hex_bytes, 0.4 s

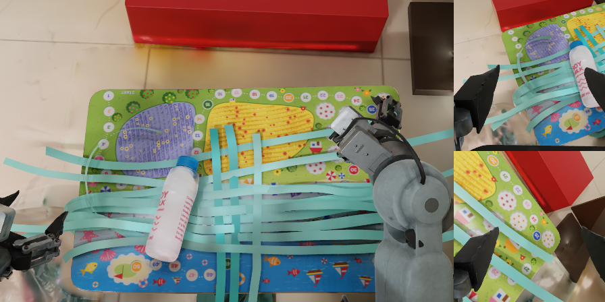R 229 978 487, -4 67 74, 60 -57 56, 75. L -265 848 280, 27 61 75, 93 3 -35, 76. Camera 1108, 0 92 39, 100 0 0

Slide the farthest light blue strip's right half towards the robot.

80A83E9198717A67FDC067EB858AE87366E68BCC05
